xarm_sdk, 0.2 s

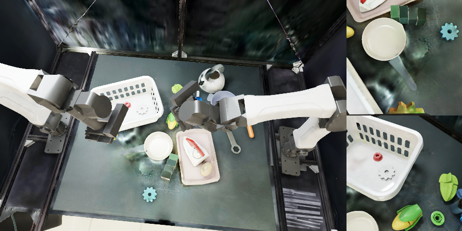R 46 -28 154, 51 56 -65, 74 -67 0, 43. L -48 215 171, -11 -44 -89, -98 20 2, 49. Camera -259 -10 832, 41 2 -91, 9 -100 2
right.set_servo_cartesian([45.7, -27.8, 153.6, -180.0, -49.5, 47.9])
right.set_gripper_position(499)
left.set_servo_cartesian([-47.8, 215.5, 171.4, 178.5, -27.2, -101.0])
left.set_gripper_position(568)

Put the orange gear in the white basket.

right.set_servo_cartesian([23.4, -96.8, 145.0, -174.4, -45.9, 33.7])
right.set_gripper_position(507)
left.set_servo_cartesian([1.3, 221.8, 179.8, 180.4, -31.1, -121.0])
left.set_gripper_position(99)
